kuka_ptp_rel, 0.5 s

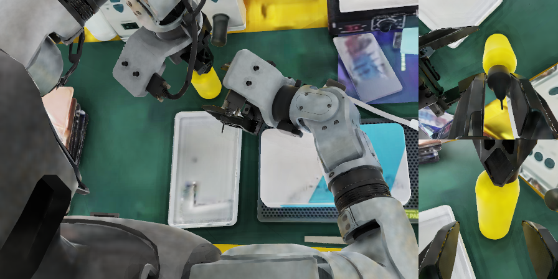R joints -25 -26 22 11 14 -1 50, 275 -21 32, 33 88 -33, 94 -35 -2, 56. L joints -108 11 -84 59 51 -87 -33, 290 -4 86, 0 0 -100, 64 77 0, 20. Camera 1 -196 698, 28 25 -93, 10 -97 -23

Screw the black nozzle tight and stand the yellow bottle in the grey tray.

R: PTP_REL {A1 7.57, A2 -10.95, A3 -8.17, A4 -12.41, A5 8.15, A6 3.83, A7 5.03}
R: GRIP(55.9)
L: PTP_REL {A1 -5.67, A2 3.74, A3 -7.81, A4 -5.55, A5 -20.87, A6 1.13, A7 -11.45}
L: GRIP(0.0)
